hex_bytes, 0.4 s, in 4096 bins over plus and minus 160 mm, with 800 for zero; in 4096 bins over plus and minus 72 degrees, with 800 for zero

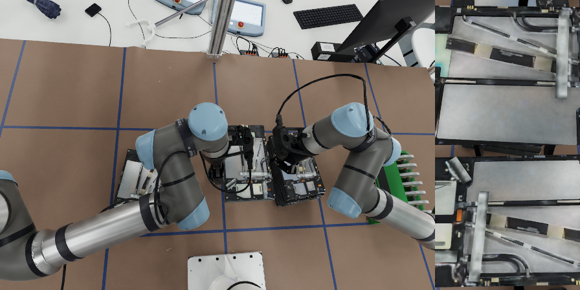R 306 752 262, -25 97 -1, -8 -1 100, 0. L 134 767 248, 24 97 1, 8 -1 -100, 88. Camera 980, 16 92 37, 99 -17 0

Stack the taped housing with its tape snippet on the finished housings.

9037DB876805804820FF06E28087E97F780581B000
